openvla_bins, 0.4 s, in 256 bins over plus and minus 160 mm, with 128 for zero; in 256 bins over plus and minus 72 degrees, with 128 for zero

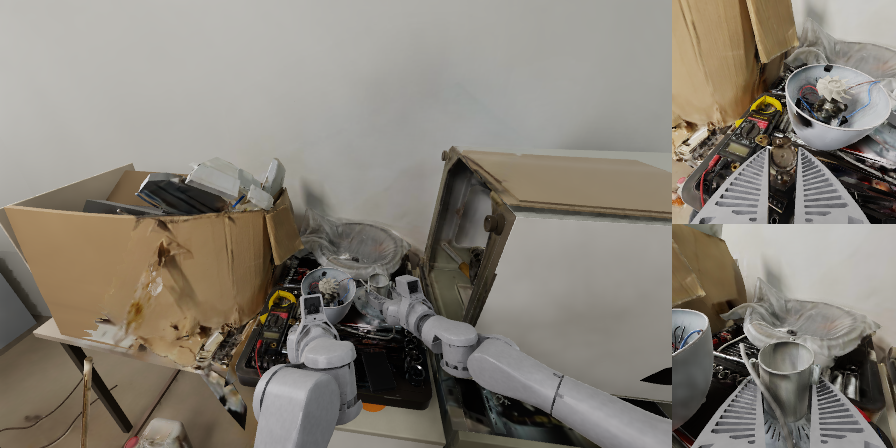R 131 209 841, -32 -8 94, 94 -15 30, 64. L -76 260 677, -21 18 96, 97 -8 23, 34. Base. Camera 644, 1 -88 -47

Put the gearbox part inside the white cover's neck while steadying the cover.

128 128 128 128 128 128 120 131 105 103 144 154 175 50 128 128 128
